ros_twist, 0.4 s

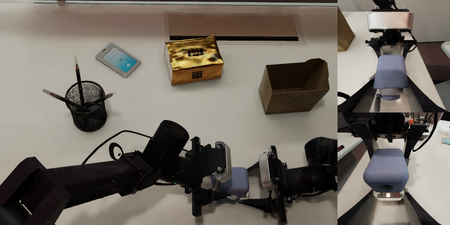R 333 -177 17, -5 91 -41, 100 5 -1, 56. L 330 -130 52, 2 -88 -48, -100 -3 1, 57. Camera 27 4 866, 50 0 -87, 5 -100 3

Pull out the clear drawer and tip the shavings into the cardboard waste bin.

right_twist: {linear: {x: 0.002, y: -0.070, z: 0.008}, angular: {x: 0.03, y: -0.01, z: 0.01}}
right_gripper: {position: 0.045}
left_twist: {linear: {x: -0.003, y: -0.008, z: 0.007}, angular: {x: -0.02, y: -0.01, z: 0.00}}
left_gripper: {position: 0.045}
